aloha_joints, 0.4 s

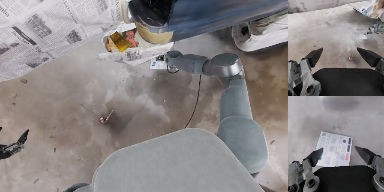R joints -5 60 -80 49 118 -9 22, 618 -306 40, 48 -7 -88, -17 -99 -1, 101. L joints 135 -52 -111 -121 -51 33 52, 297 457 523, 74 -31 -59, -38 -93 0, 101. Camera 109 8 1191, 23 -7 -97, -30 -95 0
[2.361, -0.901, -1.940, -2.120, -0.896, 0.584, 0.909, 1.00, -0.092, 1.049, -1.391, 0.850, 2.067, -0.150, 0.387, 1.00]

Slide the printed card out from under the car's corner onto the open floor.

[2.361, -0.901, -1.940, -2.120, -0.896, 0.584, 0.909, 1.00, -0.141, 1.116, -1.301, 0.716, 1.898, -0.148, 0.278, 1.00]
